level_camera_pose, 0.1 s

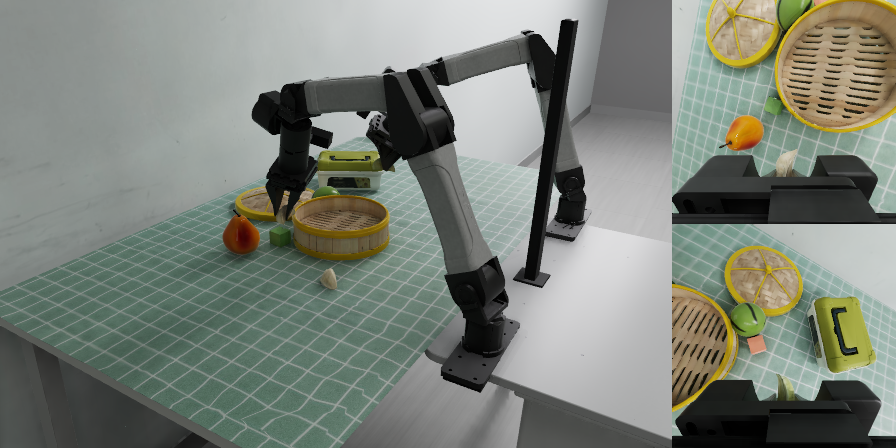R 129 474 1430, -48 82 30, 18 -23 95, 23. L -109 474 1122, -11 93 36, 93 22 -28, 19. Camera 594, 0 41 91, 100 0 0
R532618607452582530518477595023 L473618530489593536593522472019

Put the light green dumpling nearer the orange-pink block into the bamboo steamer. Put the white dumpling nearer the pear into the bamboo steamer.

R532619607452583529518477596000 L475618534490592537592523468000
